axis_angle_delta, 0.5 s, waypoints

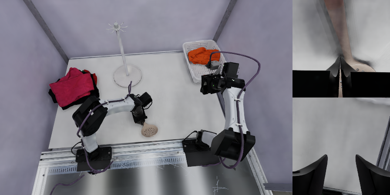R 268 -356 200, 61 12 -78, 17 -98 -1, 50. L 166 22 15, 5 -9 -99, 19 -98 10, 0. Camera -162 9 932, 48 -3 -87, -8 -100 -1

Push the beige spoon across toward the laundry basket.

right position: 0.0 0.0 0.0
left position: 1.1 -8.5 0.0; rotation: 0.01 0.26 0.97 8.7
